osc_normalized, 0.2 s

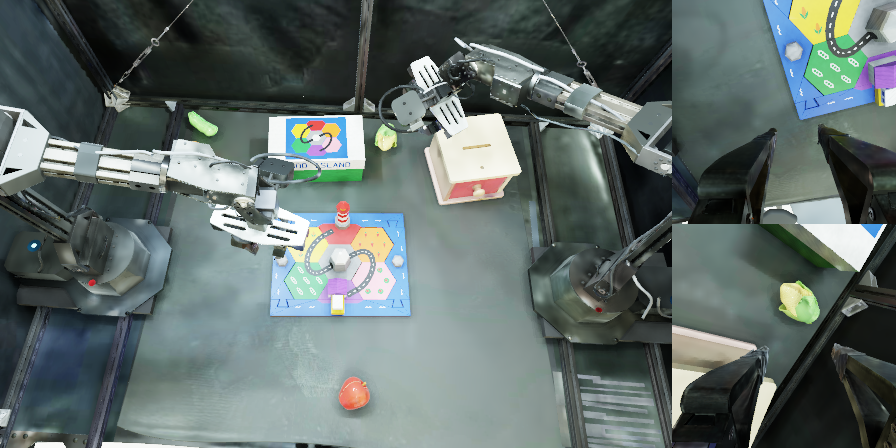R 308 -118 156, 19 33 -93, 76 55 35, 50. L 0 148 156, -1 0 -100, -19 -98 0, 31. Camera -271 19 890, 41 1 -91, 5 -100 1

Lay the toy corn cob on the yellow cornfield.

[0.051, 0.053, -0.019, -0.059, 0.002, 0.146, -0.69, 0.000, 0.000, 0.000, 0.000, 0.000, 0.000, -0.09]
